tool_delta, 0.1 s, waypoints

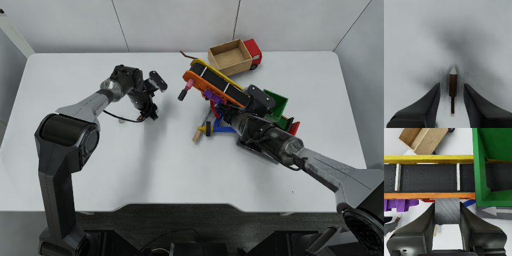R 114 705 348, -6 80 59, 83 37 -42, 30. L -160 819 423, 8 99 6, 59 0 -81, 34. Camera 847, -2 92 40, 100 2 0

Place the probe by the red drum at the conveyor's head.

R500499499501499500470 L501502508502500502500
